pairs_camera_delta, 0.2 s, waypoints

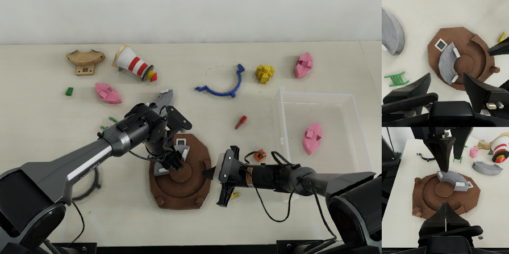R 45 131 790, -76 7 64, 27 -86 42, 0. L -74 70 781, 6 37 93, 66 69 -31, 70. Camera 834, 0 -42 -91

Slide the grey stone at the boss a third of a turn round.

R: position x=-7 y=-2 z=+19 rotation rx=+0.5 ry=+1.1 rz=+0.6 | L: position x=+0 y=+0 z=+0 rotation rx=+0.2 ry=+0.1 rz=+0.2 grip=-1
